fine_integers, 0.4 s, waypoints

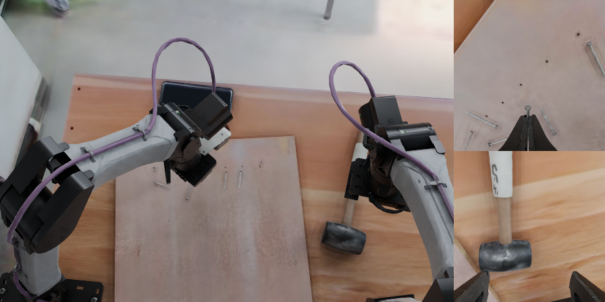R 225 -284 148, -3 -14 -99, -17 -97 14, 60. L 275 70 58, 5 -3 -100, -60 -80 0, 0. Camera -41 -34 1064, 34 3 -94, 9 -100 0
22543,-28411,14808,29877,-2664,-303,6004,27503,6998,5803,29672,-9843,876,48

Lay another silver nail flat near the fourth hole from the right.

22540,-28412,14807,29877,-2668,-303,6036,27793,3564,4779,31181,108,127,0
